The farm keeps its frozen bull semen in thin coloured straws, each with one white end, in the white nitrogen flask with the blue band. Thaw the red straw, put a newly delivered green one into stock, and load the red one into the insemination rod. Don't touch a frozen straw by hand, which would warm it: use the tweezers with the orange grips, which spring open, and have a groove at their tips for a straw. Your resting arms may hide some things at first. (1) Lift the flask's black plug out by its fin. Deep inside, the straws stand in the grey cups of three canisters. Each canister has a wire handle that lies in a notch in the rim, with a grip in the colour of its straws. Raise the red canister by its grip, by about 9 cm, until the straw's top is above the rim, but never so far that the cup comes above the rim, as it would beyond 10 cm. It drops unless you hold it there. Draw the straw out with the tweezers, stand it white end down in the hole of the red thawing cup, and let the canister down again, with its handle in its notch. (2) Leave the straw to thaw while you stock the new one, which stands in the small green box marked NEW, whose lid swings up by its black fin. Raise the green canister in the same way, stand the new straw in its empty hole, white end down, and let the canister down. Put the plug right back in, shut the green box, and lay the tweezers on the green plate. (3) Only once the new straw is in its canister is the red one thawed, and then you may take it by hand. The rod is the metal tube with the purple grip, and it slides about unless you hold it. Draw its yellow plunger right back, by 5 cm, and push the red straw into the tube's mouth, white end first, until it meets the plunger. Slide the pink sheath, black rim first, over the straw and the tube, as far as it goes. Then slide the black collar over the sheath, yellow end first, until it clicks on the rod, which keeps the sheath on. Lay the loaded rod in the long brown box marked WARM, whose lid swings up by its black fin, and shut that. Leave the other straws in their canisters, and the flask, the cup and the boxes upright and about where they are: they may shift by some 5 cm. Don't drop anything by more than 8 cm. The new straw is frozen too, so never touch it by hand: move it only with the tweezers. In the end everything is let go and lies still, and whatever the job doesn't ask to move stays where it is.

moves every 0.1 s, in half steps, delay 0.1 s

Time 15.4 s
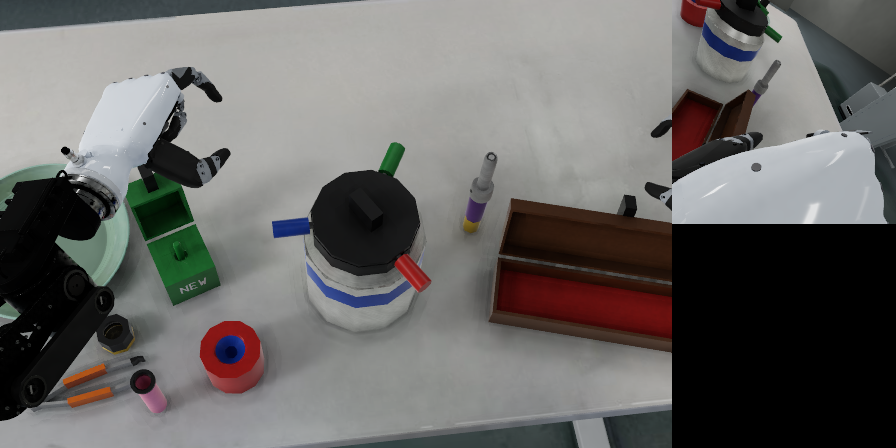C563 R578681360416541534507446584044e620657254 L474676363570565529493466594047e421644260

L676480433510574580500e543424578
L627486433517566589500e546416570
L577484447525556590500e547414558
L536480466528544584500e545416546
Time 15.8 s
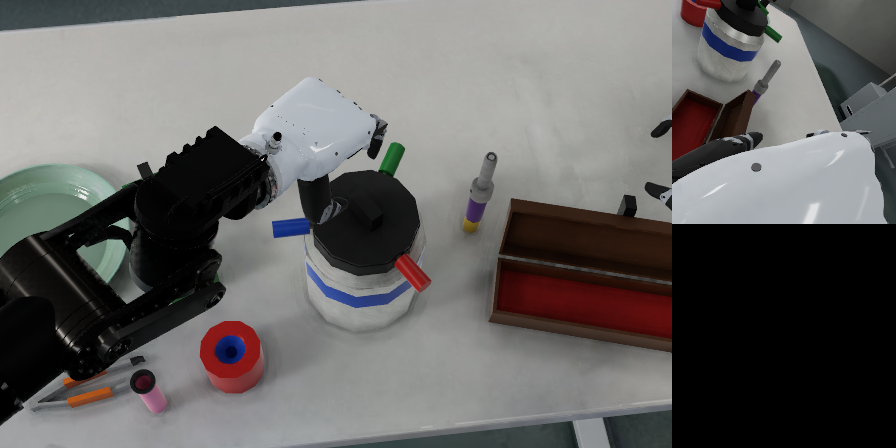C563 R578681360416541534507446584044e620657254 L503676349528596507556478580047e429630274

L510476485527532574500e542424533
L498472498525522556500e533440522
L498476502518514532500e521462513
L502488500508506513500e509484505
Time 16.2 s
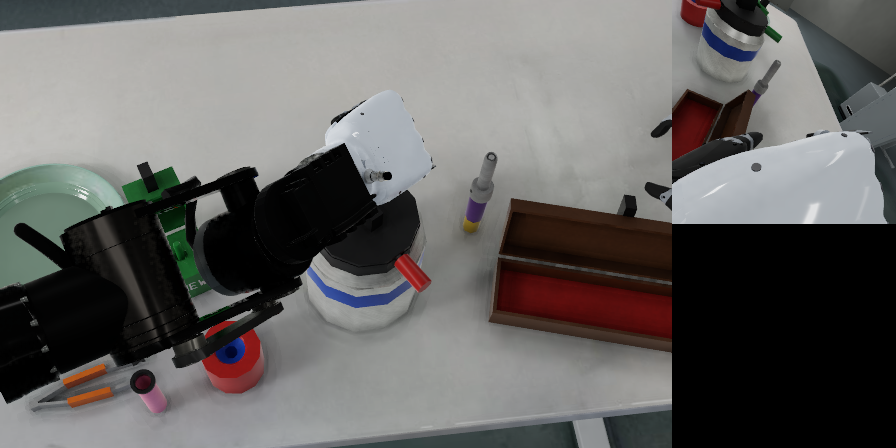C563 R578681360416541534507446584044e620657254 L504673346484596522577498564047e435617280

L502496500
hold
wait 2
L500512498
L502522498
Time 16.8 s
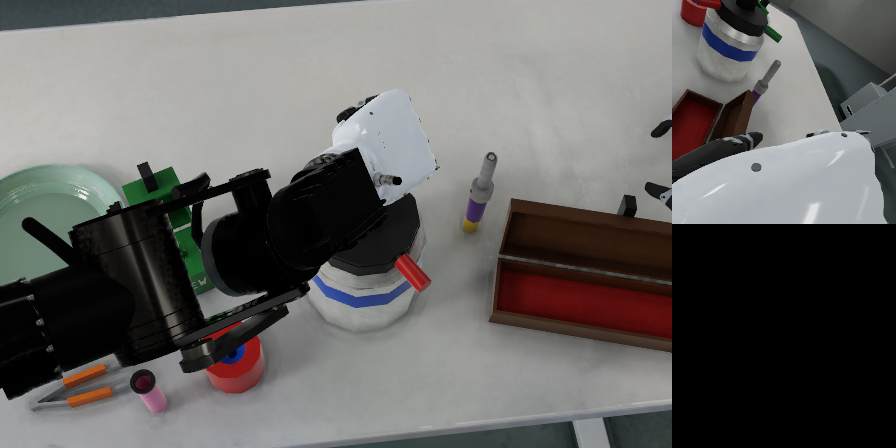C563 R578681360416541534507446584044e620657254 L504672346481595524578499563047e436615280

L502528498
L502530500
L500528500
L502528498
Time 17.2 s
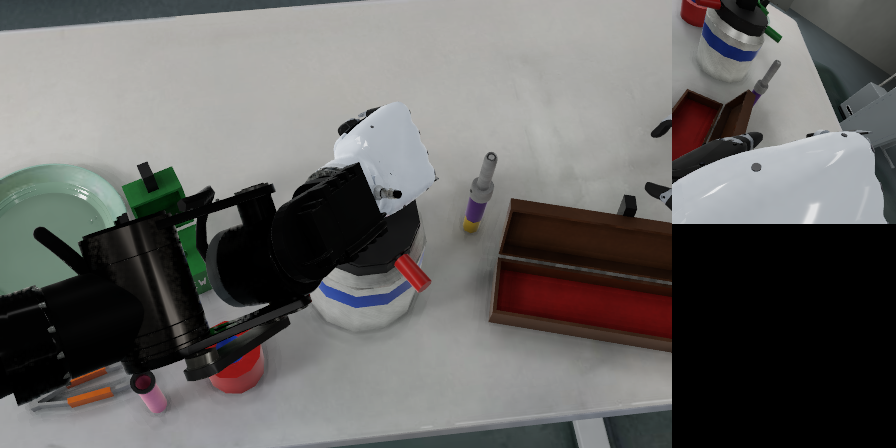C563 R578681360416541534507446584044e620657254 L504677346481595524578500563047e437618280

L502528500
L500528500
L500524500
L500520498
